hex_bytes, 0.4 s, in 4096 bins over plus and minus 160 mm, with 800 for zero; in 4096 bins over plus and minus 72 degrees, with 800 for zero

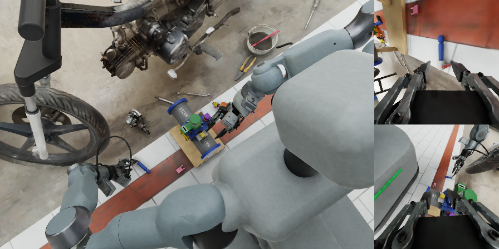R 91 1078 243, -54 71 -45, -79 -25 56, 40. L -237 1323 155, 46 85 28, -56 51 -65, 51. Camera 1376, 0 97 25, 100 0 0

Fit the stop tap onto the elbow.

76873D8DF7CB80CA679A58068157FB7FA802803825
